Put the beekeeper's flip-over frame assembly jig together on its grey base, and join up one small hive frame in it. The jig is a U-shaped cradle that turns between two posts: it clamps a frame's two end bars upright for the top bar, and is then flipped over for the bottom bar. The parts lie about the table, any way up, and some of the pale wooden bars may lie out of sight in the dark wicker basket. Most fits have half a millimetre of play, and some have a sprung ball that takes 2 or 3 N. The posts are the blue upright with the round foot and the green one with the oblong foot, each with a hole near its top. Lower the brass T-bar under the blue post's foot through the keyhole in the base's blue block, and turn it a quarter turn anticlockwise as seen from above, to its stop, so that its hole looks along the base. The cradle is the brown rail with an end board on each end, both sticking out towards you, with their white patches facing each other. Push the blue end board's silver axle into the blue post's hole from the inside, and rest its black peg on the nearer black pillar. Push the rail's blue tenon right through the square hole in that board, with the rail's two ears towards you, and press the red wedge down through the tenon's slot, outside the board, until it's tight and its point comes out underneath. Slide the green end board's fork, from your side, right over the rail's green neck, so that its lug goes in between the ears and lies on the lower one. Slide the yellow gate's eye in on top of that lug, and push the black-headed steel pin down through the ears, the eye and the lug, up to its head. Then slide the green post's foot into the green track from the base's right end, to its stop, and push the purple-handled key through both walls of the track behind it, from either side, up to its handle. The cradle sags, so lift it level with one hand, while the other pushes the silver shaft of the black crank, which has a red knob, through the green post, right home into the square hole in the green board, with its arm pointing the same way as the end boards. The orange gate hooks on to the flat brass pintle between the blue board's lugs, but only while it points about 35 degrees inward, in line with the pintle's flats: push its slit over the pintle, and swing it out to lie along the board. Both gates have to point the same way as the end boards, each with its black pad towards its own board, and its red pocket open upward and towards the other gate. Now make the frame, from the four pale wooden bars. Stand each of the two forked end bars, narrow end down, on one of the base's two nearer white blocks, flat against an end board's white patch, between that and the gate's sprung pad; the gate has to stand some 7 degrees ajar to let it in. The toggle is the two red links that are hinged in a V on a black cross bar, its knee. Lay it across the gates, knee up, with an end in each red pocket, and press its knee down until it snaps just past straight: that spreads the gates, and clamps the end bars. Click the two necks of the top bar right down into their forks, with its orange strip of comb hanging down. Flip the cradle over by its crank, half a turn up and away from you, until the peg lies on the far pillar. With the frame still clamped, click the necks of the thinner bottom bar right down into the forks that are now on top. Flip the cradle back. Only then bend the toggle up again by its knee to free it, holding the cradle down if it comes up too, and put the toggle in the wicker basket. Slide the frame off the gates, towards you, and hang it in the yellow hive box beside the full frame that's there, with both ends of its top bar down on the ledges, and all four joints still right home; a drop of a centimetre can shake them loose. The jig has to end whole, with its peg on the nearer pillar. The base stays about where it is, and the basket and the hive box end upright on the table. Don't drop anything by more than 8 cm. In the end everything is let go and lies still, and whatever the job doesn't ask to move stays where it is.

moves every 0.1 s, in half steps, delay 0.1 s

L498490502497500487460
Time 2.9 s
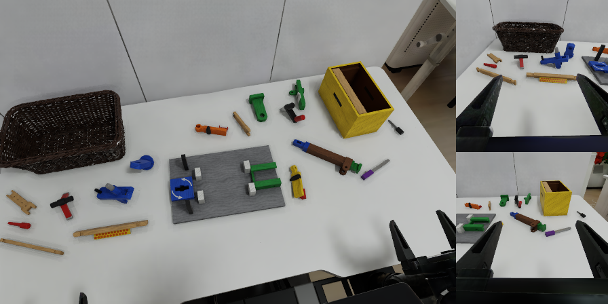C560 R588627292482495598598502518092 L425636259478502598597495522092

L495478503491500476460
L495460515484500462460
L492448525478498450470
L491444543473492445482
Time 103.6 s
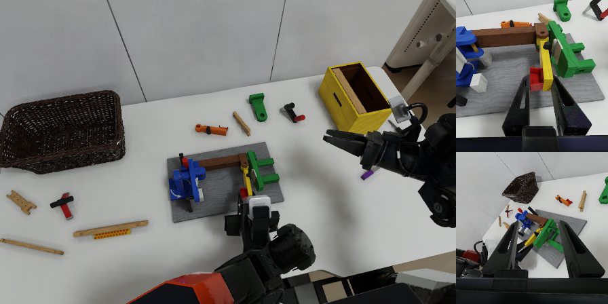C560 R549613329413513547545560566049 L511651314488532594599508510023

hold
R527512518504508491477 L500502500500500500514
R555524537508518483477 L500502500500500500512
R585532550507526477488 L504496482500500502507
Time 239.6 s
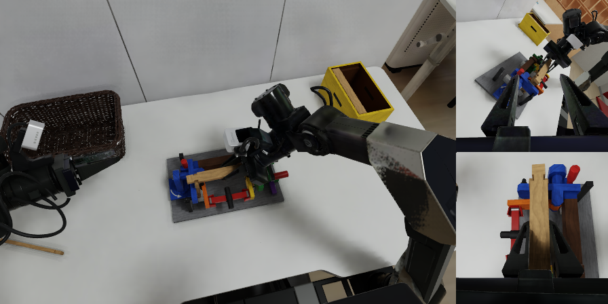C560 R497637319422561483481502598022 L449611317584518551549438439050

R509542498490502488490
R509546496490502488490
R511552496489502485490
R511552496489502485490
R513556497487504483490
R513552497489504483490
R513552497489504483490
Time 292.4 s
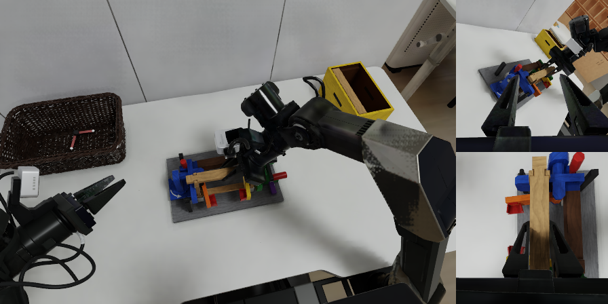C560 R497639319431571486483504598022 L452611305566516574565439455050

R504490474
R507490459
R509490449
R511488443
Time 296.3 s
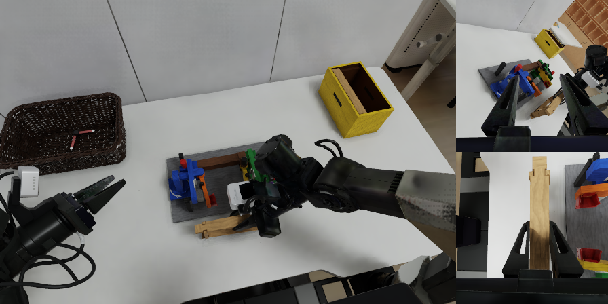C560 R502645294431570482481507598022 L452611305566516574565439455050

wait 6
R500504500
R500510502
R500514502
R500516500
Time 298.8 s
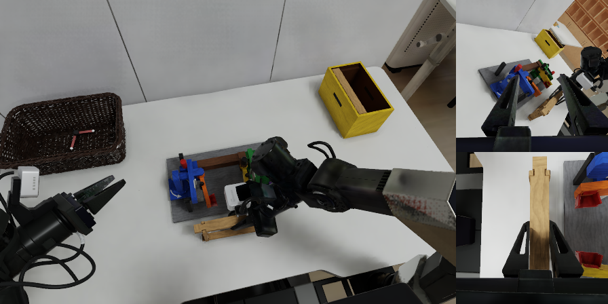C560 R502648295432571483481505598022 L452611305566516574565439455050

R521542496494504482490
R521542498493504484490
R521540498493504484490
R500500500500500500490
hold
R502506500
R502506500
R508478502
R511450505500502500490
R524412503
R532384503505502505490
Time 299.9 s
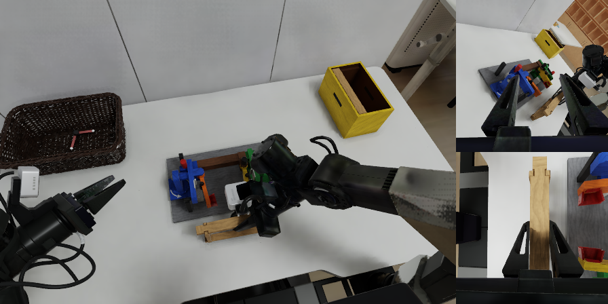C560 R504644294434573481481508598022 L452611305566516574565439455050

R537380535507514506490
R538390568507526506490
R535426582505532503490
R529456582504530501490
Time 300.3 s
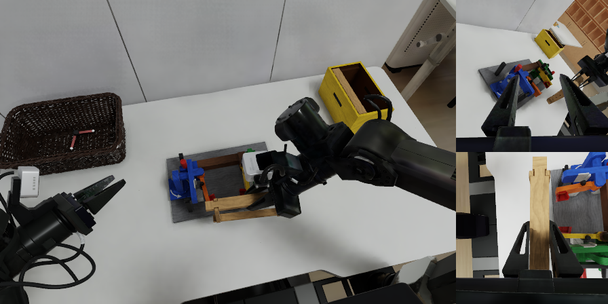C560 R510624301431572489490506599022 L452611305566516574565439455050

R526472577502528498490
R520480560502520498490
R522488558500520498490
R529488566500524498490
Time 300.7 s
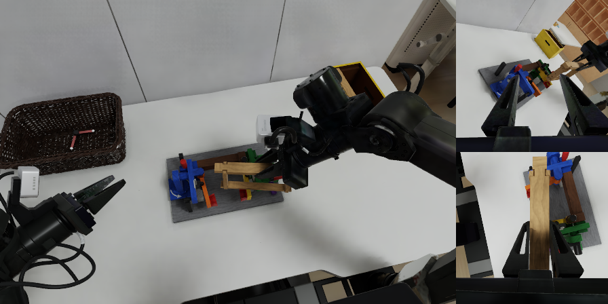C560 R514618313431572501506505600022 L452611305566516574565439455050

R532484577502528498490
R524488557502520498490
R527492555500520498490
R533494563500524498490
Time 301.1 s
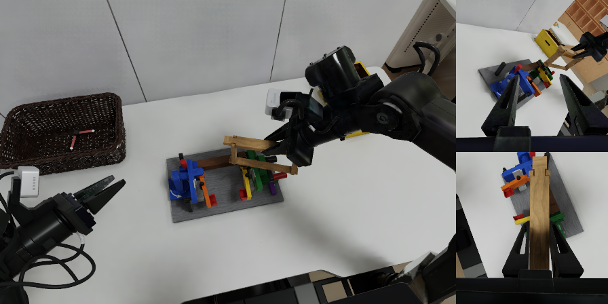C560 R518616324432573511520504598022 L452611305566516574565439455050

R539490576502528500490
R531494556500520500490
R535496555500520498490
R542496562500524498490
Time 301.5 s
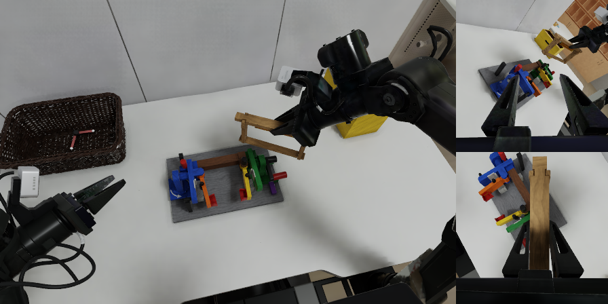C560 R524614335435573521534503594022 L452611305566516574565439455050

R548494572500528498490
R537498553500520500490
R538500551500520500490
R547498557500524498490
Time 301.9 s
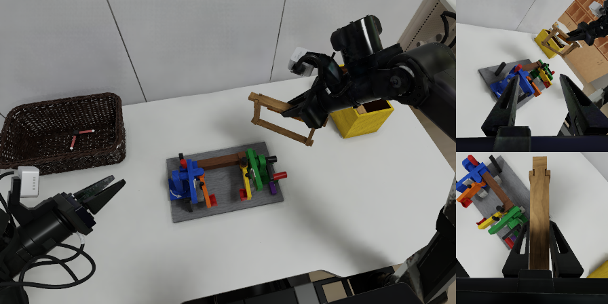C560 R531614345439573530547503588022 L452611305566516574565439455050

R555496565502526498490
R543498548500520500490
R545502545500520500490
R554500551500522500490
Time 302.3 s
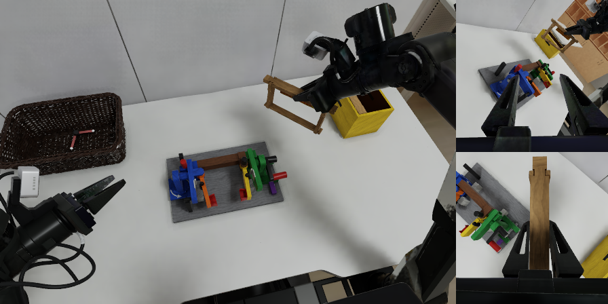C560 R538613355444573539559503581022 L452611305566516574565439455050

R565498559500526498490
R549500546500520498490
R548502541500520500490
R558502544500522500490
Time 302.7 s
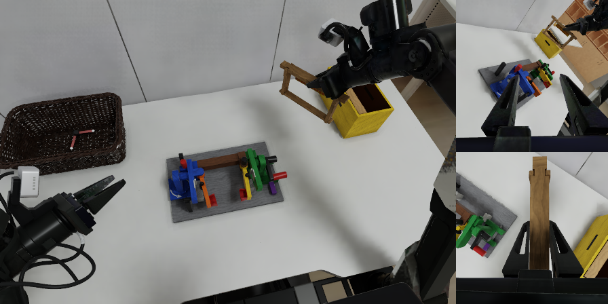C560 R547613364450573546570503572022 L452611305566516574565439455050

R571500550502526498490
R555500539502520500490
R554500534500520500490
R563500539500522500490
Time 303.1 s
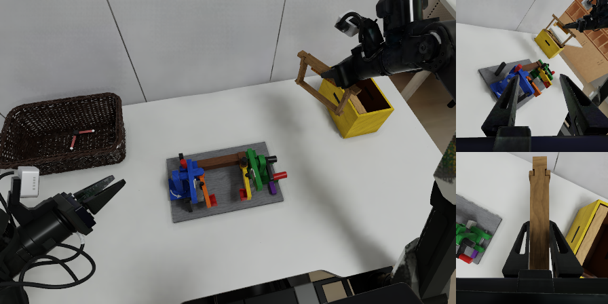C560 R557613371456573553579503561022 L452611305566516574565439455050

R574500543502526500490
R558504533500520500490
R559504529500518498490
R569502532500522498490
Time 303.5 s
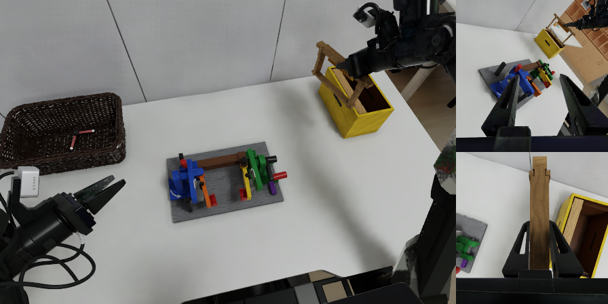C560 R568613378463572559586503551022 L452611305566516574565439455050

R581504534500526500490
R562504526500518500490
R561506522500518500490
R563506522500520500490
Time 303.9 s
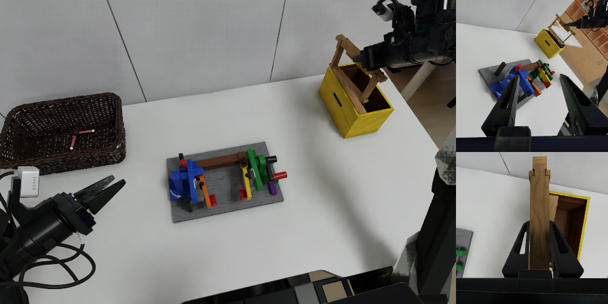C560 R579614383471572563592503539022 L452611305566516574565439455050

R563506520502520500490
R554506516502516500490
R533504507500510500490
R527504506500508498490
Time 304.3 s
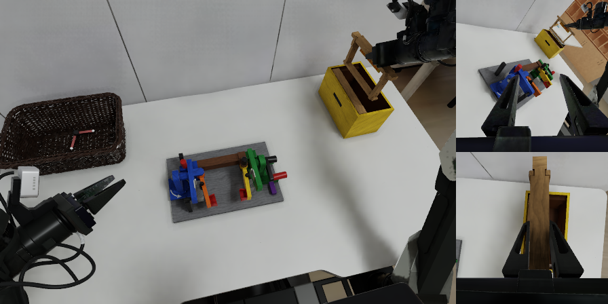C560 R588615387477572566596503529022 L452611305566516574565439455050

R527506506500508498490
R530506505500508500490
R528506504500508500490
R524504503502508500490
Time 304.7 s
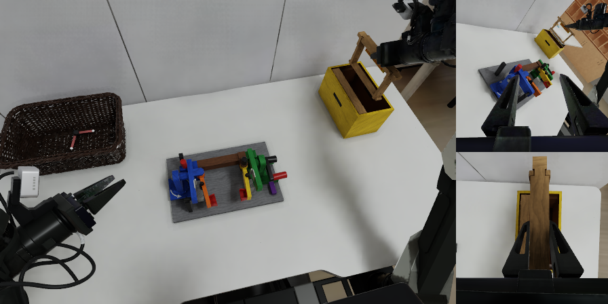C560 R592616388480572567597503525022 L452611305566516574565439455050

R520504502
R515508497
R511504498
R507506495
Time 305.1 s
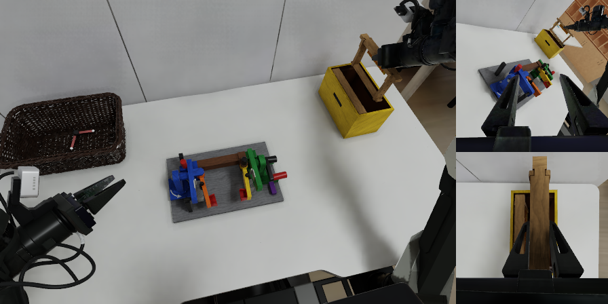C560 R594619389481572567597504523022 L452611305566516574565439455050

R507500495
R507496495
R507492497
R507492497
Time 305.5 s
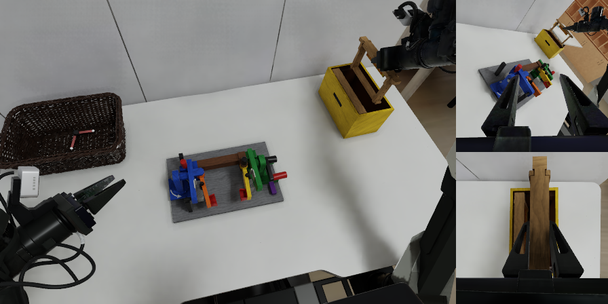C560 R594620388481572567597504523022 L452611305566516574565439455050

R508494500
R508494500
R506496499
R504498499
hold
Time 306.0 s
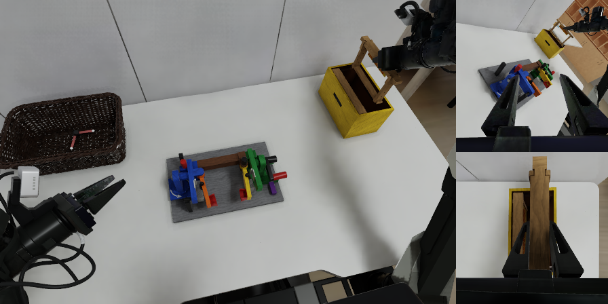C560 R594619388482572567597504523022 L452611305566516574565439455050

hold
hold
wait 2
R496514501
R492526500
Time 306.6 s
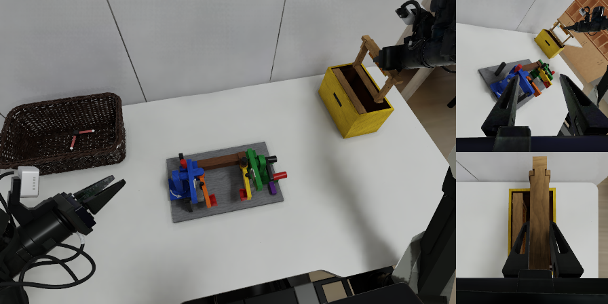C560 R595619388482571568597503522022 L452611305566516574565439455050

R493546496
R495552497
R495536495
R497530495
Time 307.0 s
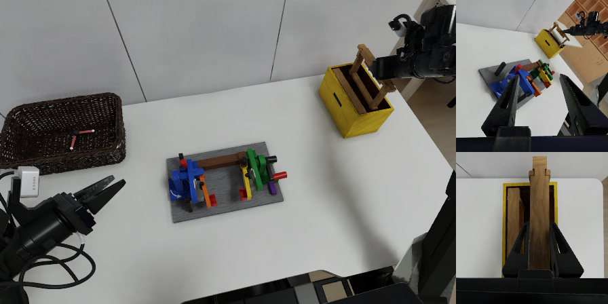C560 R595628388483572568598503522022 L452611305566516574565439455050

R498526500
R498528498
R498528498
R496522499
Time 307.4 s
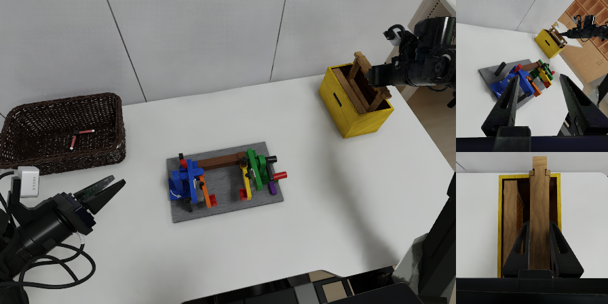C560 R595633388483571568598503522022 L452611305566516574565439455050

R496518499
R496516499
R496510499
R496512499
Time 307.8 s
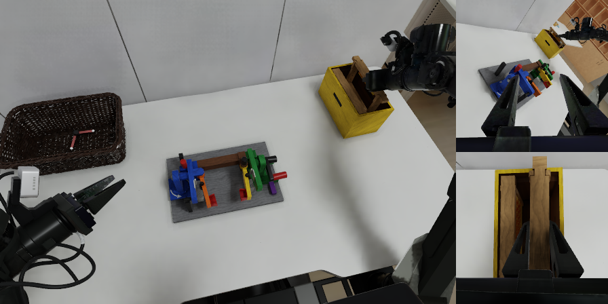C560 R595636388483571568598503522022 L452611305566516574565439455050

R496512501
R496514499
R496508499
R496504499
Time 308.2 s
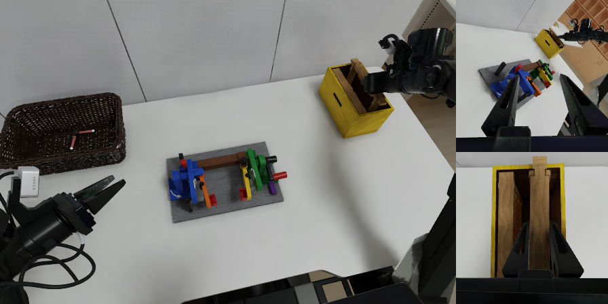C560 R595638388483571568598503522022 L452611305566516574565439455050

R496500501
R496500501
R496502499
R496502499
hold
R498506502
R498512500
R498514500
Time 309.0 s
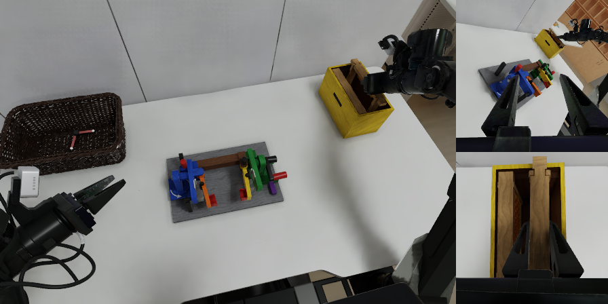C560 R595639388483571568598503522022 L452611305566516574565439455050

R498514498
R498512500500498502490
R496510499
R498504500
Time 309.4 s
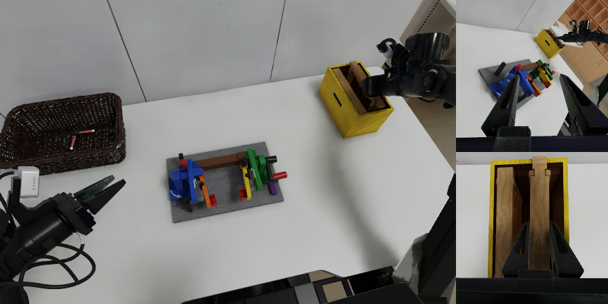C560 R595640388482571568597503522022 L452611305566516574565439455050

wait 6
R498500500
R498502500
R500506500
R500508500
R500508500
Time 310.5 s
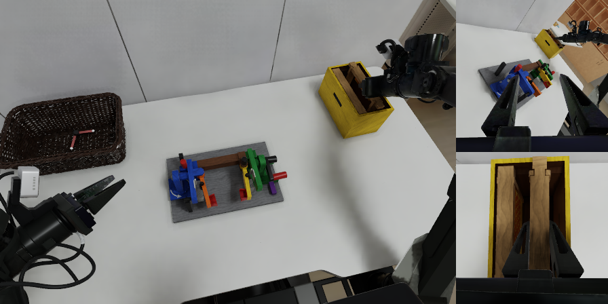C560 R594641388481571568597504523022 L452611305566516574565439455050

R500508500
R500508500
R500512500
R500514500
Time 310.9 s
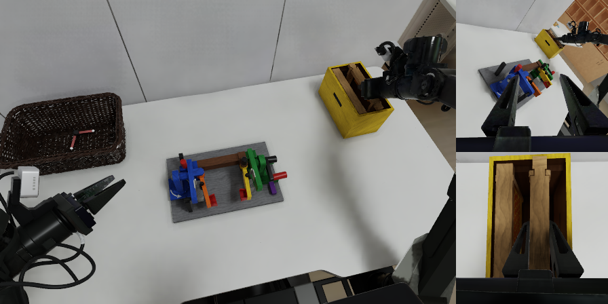C560 R594642388481571568597504523022 L452611305566516574565439455050

R500514500
R500510500
R500506500
R500504500
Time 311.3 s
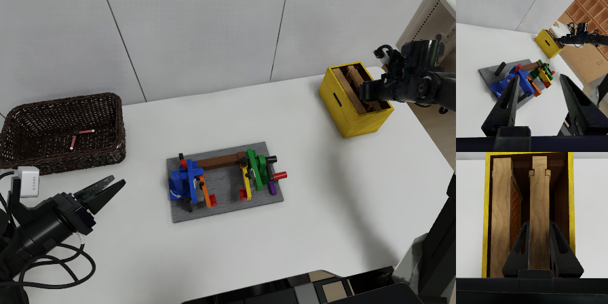C560 R594644388481571568597504523022 L452611305566516574565439455050

R498504500
hold
hold
hold
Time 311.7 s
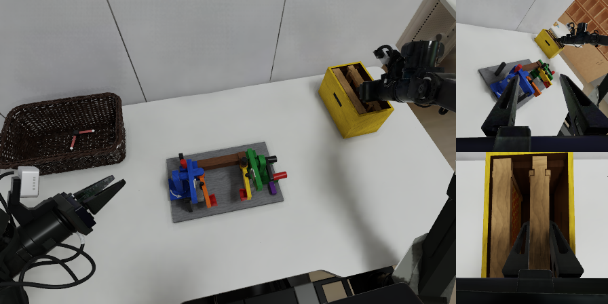C560 R594644388481571568597504523022 L452611305566516574565439455050

R500504500
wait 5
R500502500498500500514
R500502500500500500511
R500500500500500500507
R500494500
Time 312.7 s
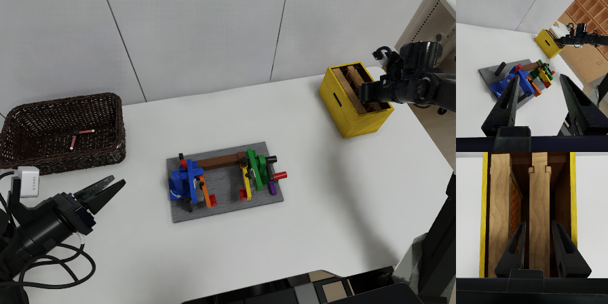C560 R594646388481571567597504523032 L452611305566516574565439455050

R500494500
R500496500
R505482489
R509468477502500500500
R506448462506500501500
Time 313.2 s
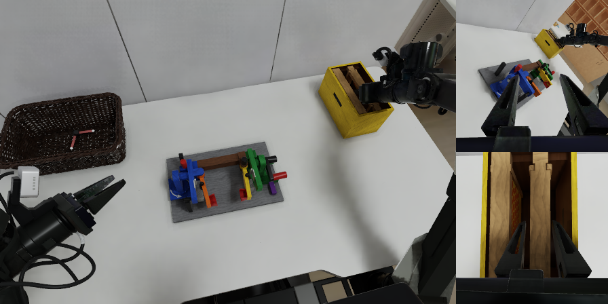C560 R594645387481572567597504523032 L452611305566516574565439455050

R504436452507500504500
R462432449514494521518
R421430452522490538518
R406436442522484542510
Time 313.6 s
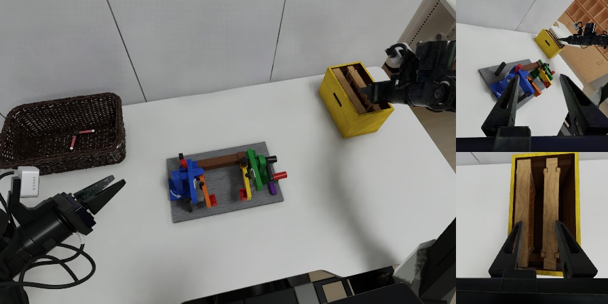C560 R590635379472565571596514525044 L452611305566516574565439455050

R401440431520480539500
R411444421516480538500
R413446413514476538500
R421452405513474536500
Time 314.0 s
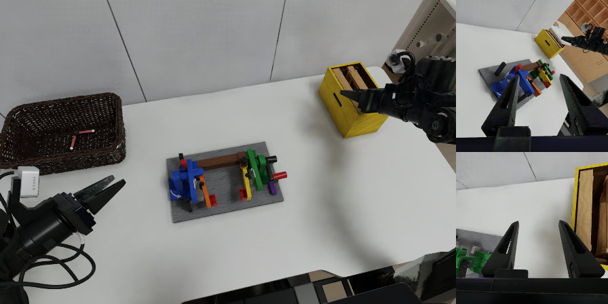C560 R571624366446544572584538539049 L452611305566516574565439455050

R426456400512472531500
R435464396508472528500
R442468393506472528500
R452476401505474524500
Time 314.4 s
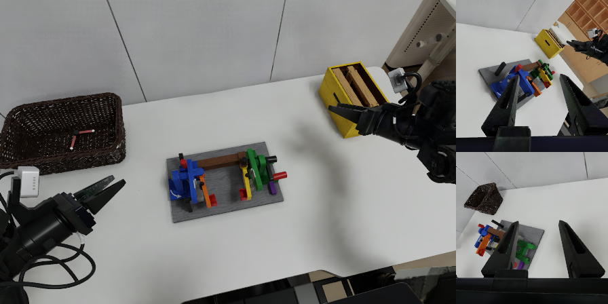C560 R557617348425525561564553556049 L452611305566516574565439455050

R461482409504476517500
R471488426503480513500
R479490438502484511500
R489494465501492506500
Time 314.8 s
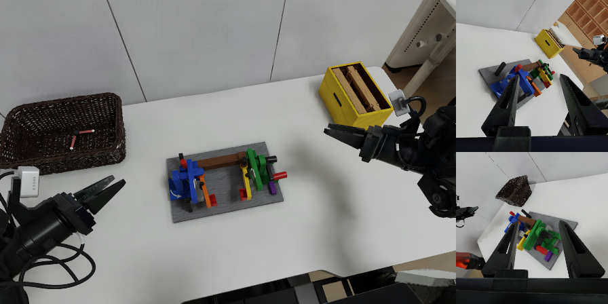C560 R550614332414515549547560565049 L452611305566516574565439455050

R495496487
R499498496
hold
hold
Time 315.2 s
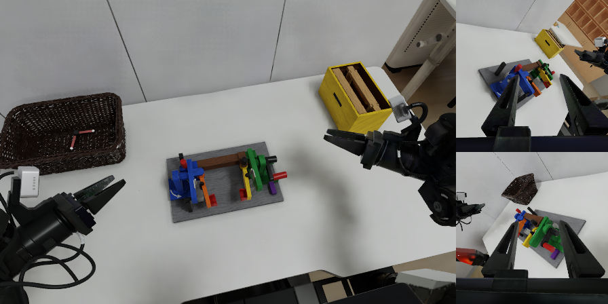C560 R549614329413513548545560566049 L452611305566516574565439455050

hold
hold
hold
hold
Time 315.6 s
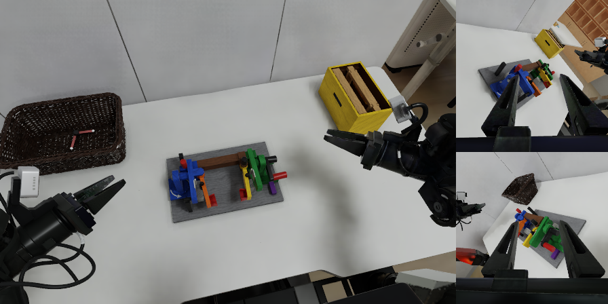C560 R549614329413513547545560566049 L452611305566516574565439455050

hold
hold
hold
hold
